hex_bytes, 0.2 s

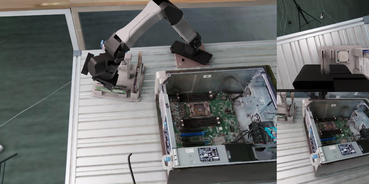R -120 1064 806, -36 93 9, 17 -3 98, 0. Camera 1119, 0 80 59, 100 0 0

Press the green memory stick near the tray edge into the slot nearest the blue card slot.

7FB80280580B7FB802FFF
